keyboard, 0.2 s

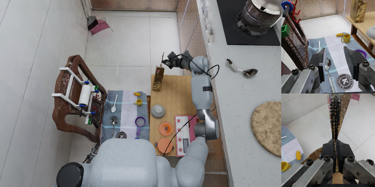R 157 1020 693, -56 66 50, 64 -4 77, 6. L -220 1091 165, 24 37 90, 97 0 -26, 28. Camera 1420, 1 91 41, 100 -1 0

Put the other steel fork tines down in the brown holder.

R> d1 f4 w2 k1 e1 j1 x6
